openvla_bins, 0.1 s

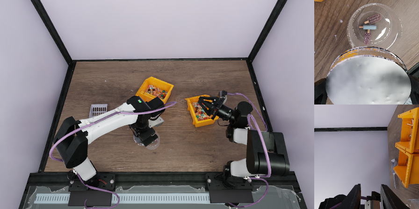R 199 -18 900, -83 -47 31, 1 53 85, 21. L -64 140 901, -1 53 85, 62 67 -41, 86. Camera 965, -1 -52 -86

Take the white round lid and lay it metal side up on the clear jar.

128 128 128 128 128 128 64 129 128 129 129 130 127 203
